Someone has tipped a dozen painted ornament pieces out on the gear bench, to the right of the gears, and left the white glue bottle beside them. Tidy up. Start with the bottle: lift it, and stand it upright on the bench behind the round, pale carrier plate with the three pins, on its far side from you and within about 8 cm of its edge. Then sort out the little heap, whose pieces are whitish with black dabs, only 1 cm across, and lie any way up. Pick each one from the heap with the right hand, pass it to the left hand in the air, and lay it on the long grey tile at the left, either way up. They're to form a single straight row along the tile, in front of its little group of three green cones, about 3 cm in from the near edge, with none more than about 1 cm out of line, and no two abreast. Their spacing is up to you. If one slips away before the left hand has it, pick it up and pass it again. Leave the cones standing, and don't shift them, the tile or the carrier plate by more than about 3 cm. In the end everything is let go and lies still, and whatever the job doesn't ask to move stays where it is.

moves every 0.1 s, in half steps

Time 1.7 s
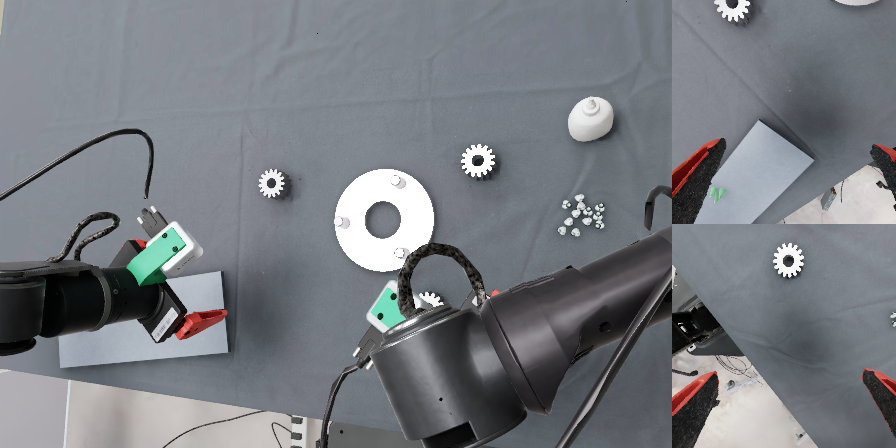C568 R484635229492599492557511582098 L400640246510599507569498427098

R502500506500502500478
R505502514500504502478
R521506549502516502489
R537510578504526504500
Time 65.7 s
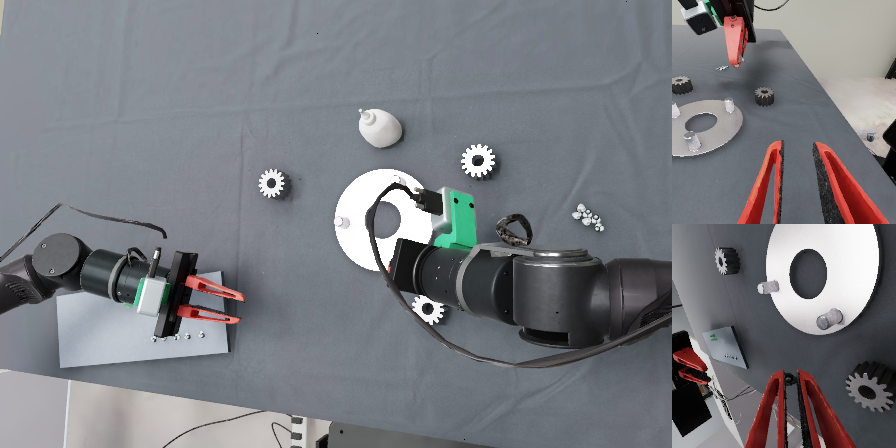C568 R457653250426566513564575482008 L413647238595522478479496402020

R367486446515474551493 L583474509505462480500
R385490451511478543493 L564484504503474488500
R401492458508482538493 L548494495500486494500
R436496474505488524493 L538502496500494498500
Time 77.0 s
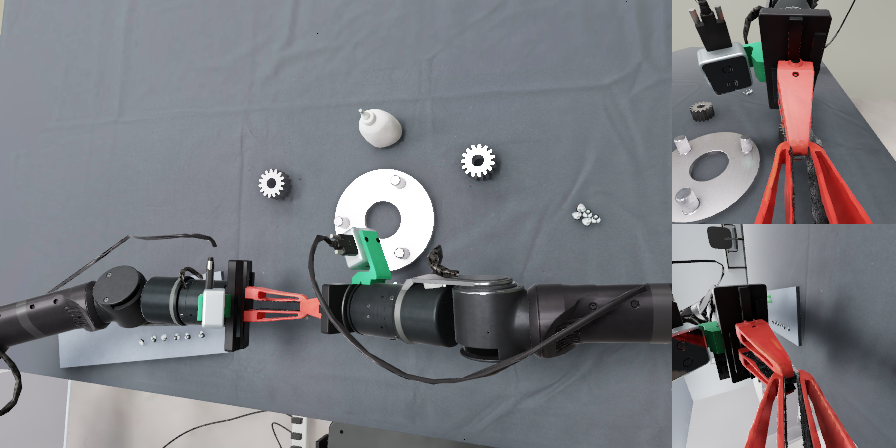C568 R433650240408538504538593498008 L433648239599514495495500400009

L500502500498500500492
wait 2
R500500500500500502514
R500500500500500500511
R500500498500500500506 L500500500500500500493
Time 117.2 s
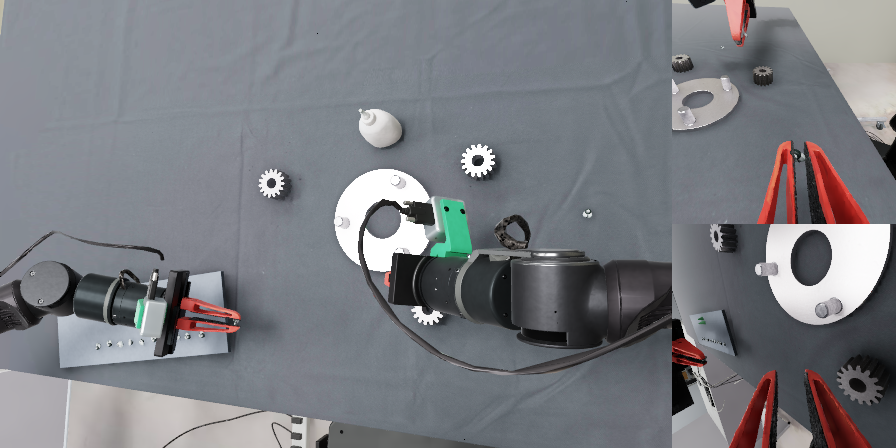C568 R464655249434575508574566489018 L404653233591537481481496402008

R646516560496516440500 L349516485503508550493
R642518558494514440500 L351514483503506552493
R642524558491514442500 L351512481505502556493
R640528556489514445500 L353512481506496560493
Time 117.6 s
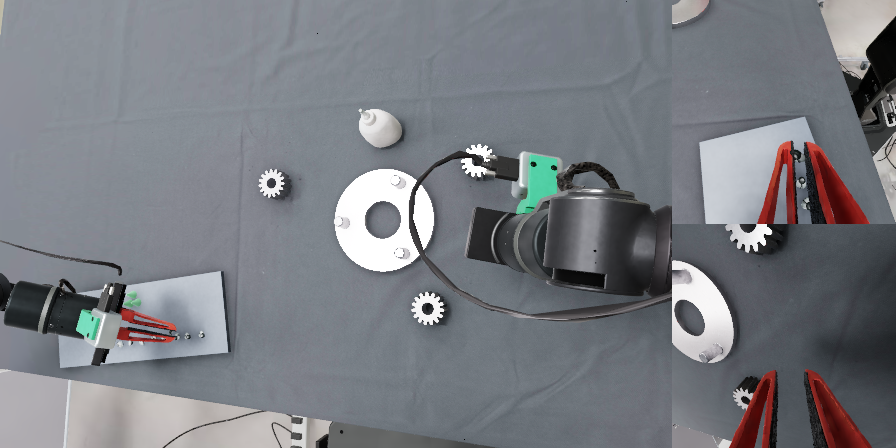C568 R493660258472596507593529479018 L374658228569568477480488403008

R627530549489514453500 L354510479508492562493
R611528542488512459500 L354510479510488564493
R574526528490508473500 L354508477512482563493
R539524518493504484500 L356508474516480563493
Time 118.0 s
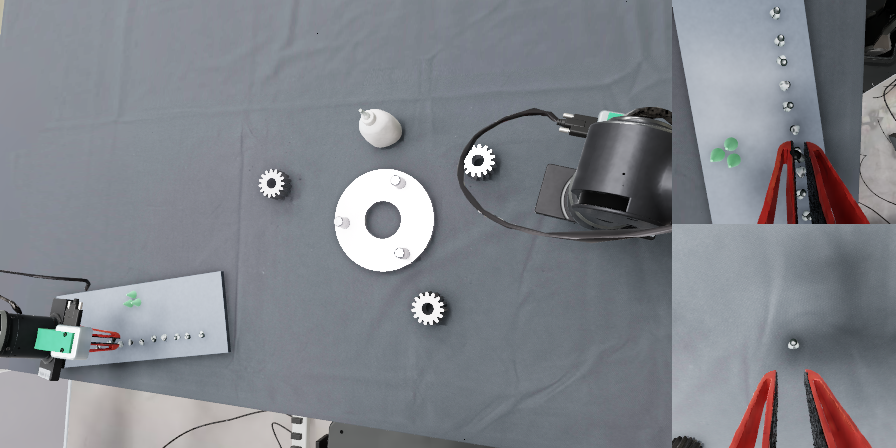C568 R513666266498600501595503470018 L345661225533594488496488401008

R512526505496502492500 L370508474516478559493
R500528500 L384508471515478553493
R496522496 L422510477512486535493
R498516496 L455512479505494520493
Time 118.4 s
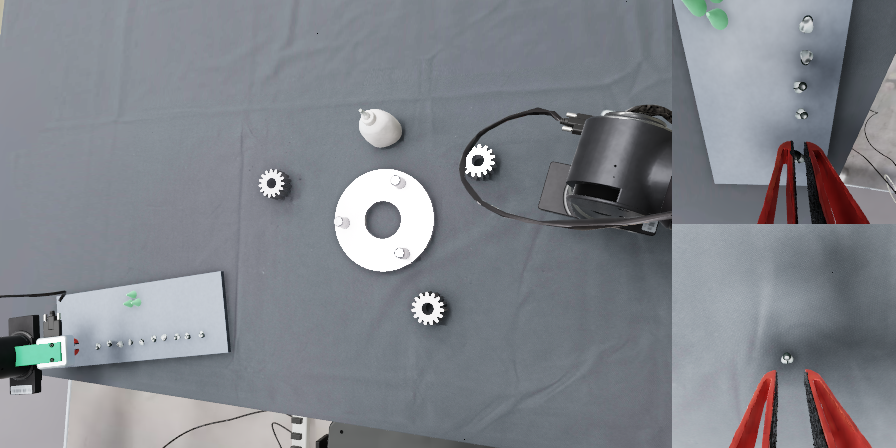C568 R514670266500600499595500469018 L325664221502600500511499401008

R498508498 L483518487502498508493
R498504498 L498520492
L502516496
L502510500
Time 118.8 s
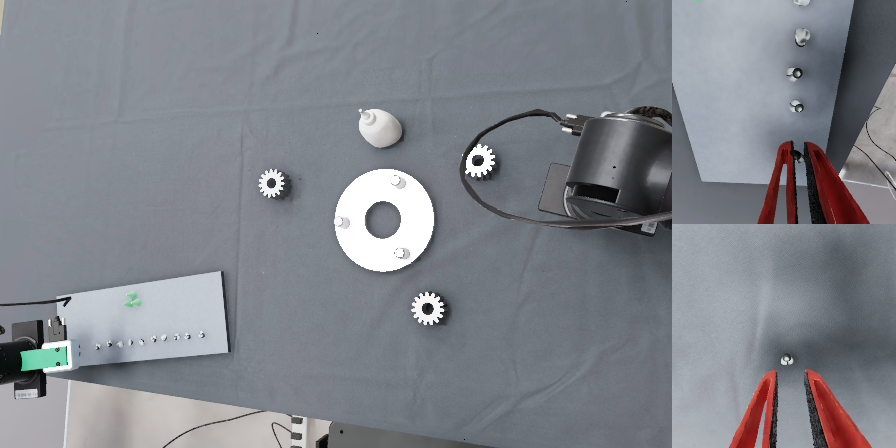C568 R514670266500600499595500469018 L323667220499600500512500401008

L502504502
L502502500
hold
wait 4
R498504500 L502508502
